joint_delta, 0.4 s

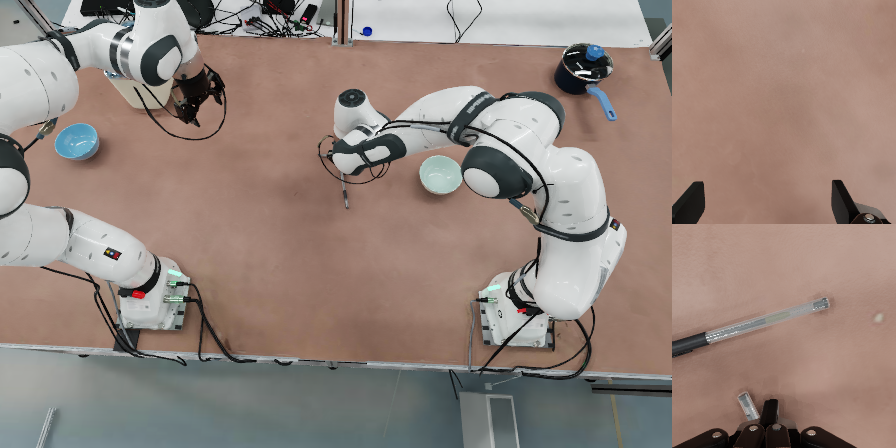R joints 53 38 -2 -106 5 144 60, 401 -24 16, -2 1 -100, -22 -98 -1, 0. L joints -22 -15 0 -138 0 123 -78, 421 366 258, 0 0 -100, 84 -54 0, 89. Camera -249 -24 1133, 38 2 -93, 5 -100 0

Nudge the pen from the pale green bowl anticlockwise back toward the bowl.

R501513500519480496449499
